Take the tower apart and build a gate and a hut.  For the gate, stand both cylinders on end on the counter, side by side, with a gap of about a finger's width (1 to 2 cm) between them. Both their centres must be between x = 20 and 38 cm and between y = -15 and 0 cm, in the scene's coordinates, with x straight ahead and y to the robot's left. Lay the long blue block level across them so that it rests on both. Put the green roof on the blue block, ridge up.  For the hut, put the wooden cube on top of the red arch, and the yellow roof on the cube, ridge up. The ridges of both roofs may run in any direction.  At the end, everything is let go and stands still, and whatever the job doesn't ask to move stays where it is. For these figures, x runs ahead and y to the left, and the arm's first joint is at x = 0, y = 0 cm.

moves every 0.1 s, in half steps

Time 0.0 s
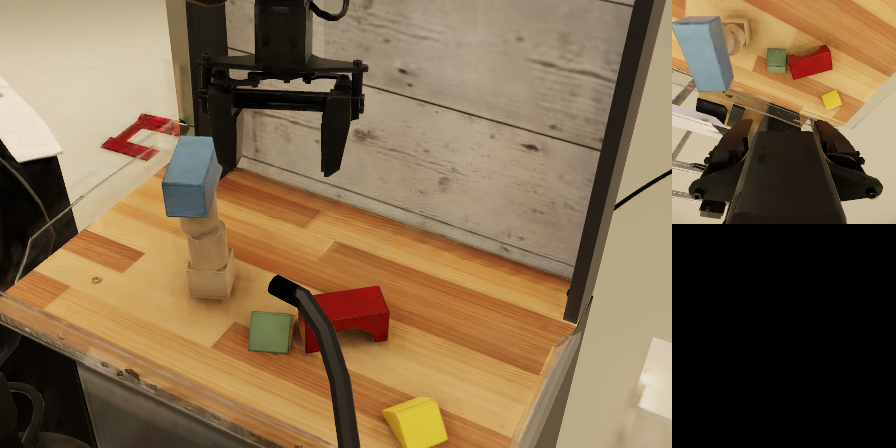C538 R492577360498596473401501511051

R491500507506500499500
R484498514512502497500
R475500525516502498500
R464500534516500498500
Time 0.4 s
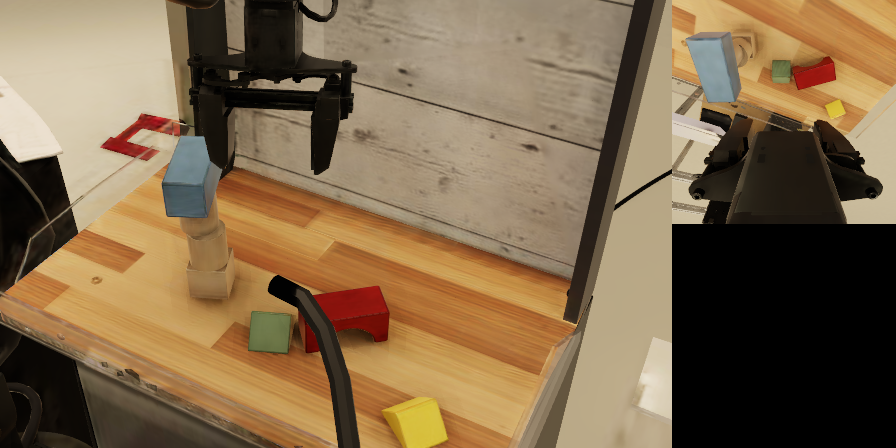C538 R490578364498598480401501511051

R454502543516500498500
R454506543514500498500
R461506538512498497500
R468506530510500499500
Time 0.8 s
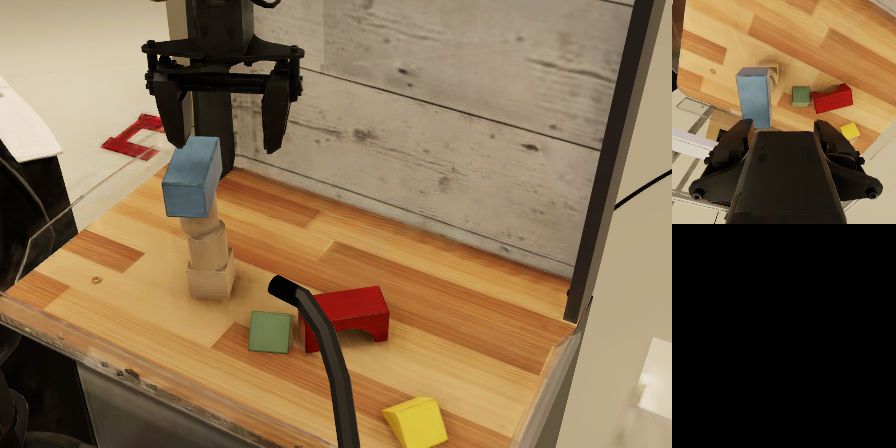C538 R482579371499600490401501511051

R473508523508502499500
R476508517506500499500
R480506514
R482506512504500499500
